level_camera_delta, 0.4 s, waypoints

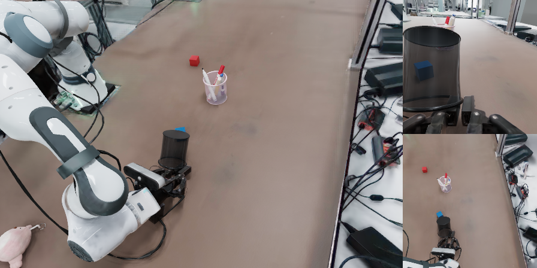R -141 703 487, 53 35 77, 84 -7 -54, 4. Camera 738, -9 74 66, 99 12 0

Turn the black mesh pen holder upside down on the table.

R503515500500499498496
